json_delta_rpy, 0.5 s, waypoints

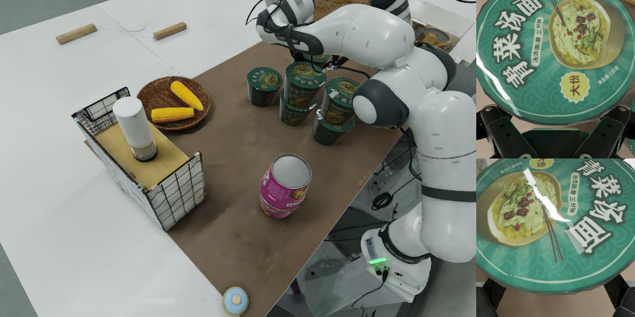R 606 20 122, 40 71 -58, 86 -51 -3, 88. L 652 91 132, -28 -38 -88, -82 57 1, 88. Camera 250 923 755, 34 -44 -83, -72 -69 7

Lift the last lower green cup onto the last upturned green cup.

{"right": {"position": {"x": 53.4, "y": 83.5, "z": 80.9}, "rotation": {"roll": 6.1, "pitch": -3.3, "yaw": 18.2}}, "left": {"position": {"x": 25.9, "y": 77.0, "z": 72.7}, "rotation": {"roll": -4.4, "pitch": 4.3, "yaw": 17.7}}}
